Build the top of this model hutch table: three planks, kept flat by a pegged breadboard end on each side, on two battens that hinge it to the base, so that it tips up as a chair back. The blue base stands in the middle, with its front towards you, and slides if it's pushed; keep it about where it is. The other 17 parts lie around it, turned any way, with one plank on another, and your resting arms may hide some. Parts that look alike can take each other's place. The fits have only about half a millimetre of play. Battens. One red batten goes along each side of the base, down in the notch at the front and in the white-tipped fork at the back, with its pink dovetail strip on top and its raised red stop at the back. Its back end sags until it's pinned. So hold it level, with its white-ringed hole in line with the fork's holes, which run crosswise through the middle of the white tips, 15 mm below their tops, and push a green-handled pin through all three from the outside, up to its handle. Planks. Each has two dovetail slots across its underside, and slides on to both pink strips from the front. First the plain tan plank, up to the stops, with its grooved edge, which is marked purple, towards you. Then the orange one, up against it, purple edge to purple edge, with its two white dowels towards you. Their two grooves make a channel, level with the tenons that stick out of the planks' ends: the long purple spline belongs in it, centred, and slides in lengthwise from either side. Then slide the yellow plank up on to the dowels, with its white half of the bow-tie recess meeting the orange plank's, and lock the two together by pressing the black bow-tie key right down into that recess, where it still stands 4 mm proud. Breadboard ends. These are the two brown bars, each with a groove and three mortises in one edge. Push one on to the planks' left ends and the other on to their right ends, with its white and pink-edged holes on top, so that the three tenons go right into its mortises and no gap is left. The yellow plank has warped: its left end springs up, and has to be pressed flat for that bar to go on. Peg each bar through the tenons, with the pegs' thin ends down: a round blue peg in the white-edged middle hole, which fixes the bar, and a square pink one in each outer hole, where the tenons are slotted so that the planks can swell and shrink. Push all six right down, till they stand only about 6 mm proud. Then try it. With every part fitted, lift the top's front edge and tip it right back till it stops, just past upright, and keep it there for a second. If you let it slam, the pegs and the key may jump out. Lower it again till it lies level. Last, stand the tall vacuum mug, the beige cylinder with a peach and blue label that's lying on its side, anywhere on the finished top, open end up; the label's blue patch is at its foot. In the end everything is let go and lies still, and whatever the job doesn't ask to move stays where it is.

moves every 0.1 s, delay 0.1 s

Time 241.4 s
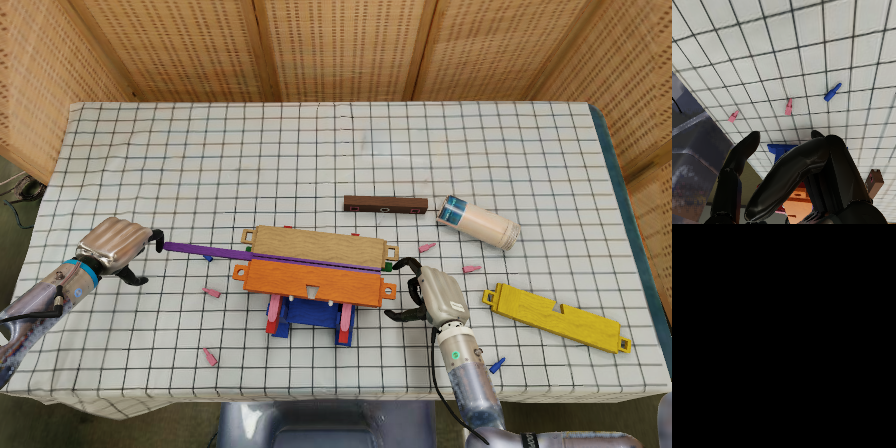C568 R526683292411541518522504598079e595616234 L413677304537591481523511597053e403567252

L506500499
L505500499
L504500499
L503501499
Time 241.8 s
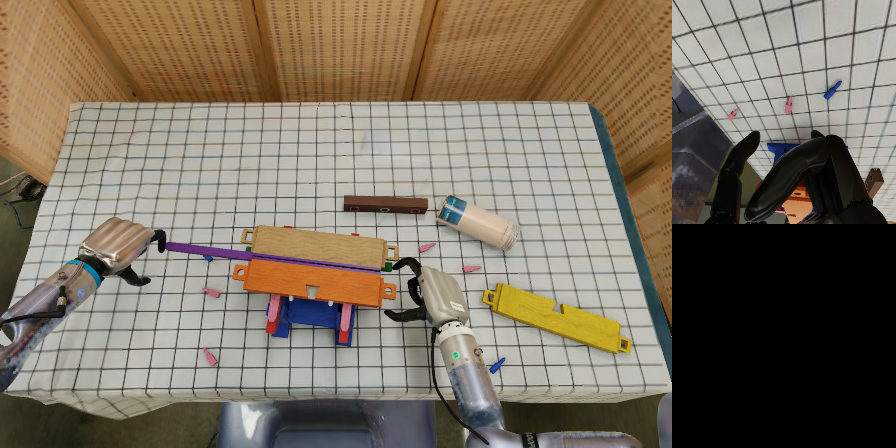C568 R526683292411541518522504598079e595616234 L414677304538591481523511597053e403566252

L503501499
L503500499
L503500499
L502500500
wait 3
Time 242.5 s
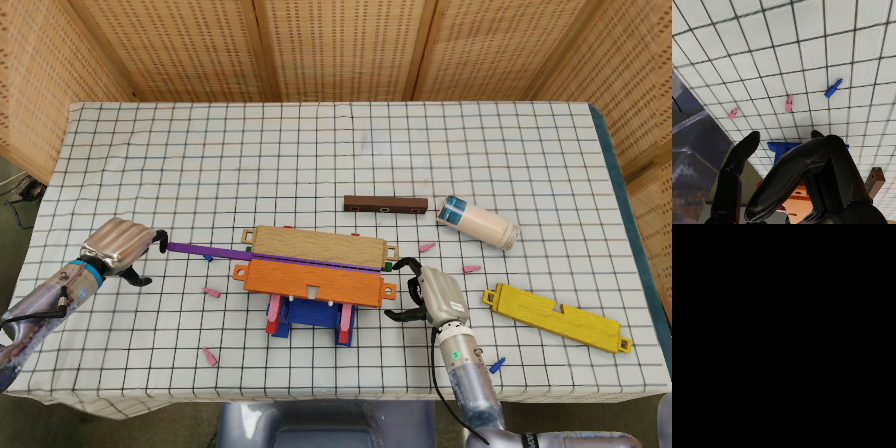C568 R526683292411541518522504598079e595616234 L414677304538590480523511597054e404566253

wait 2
L507500499
L514500498
L521500496
L523500496
L515500497
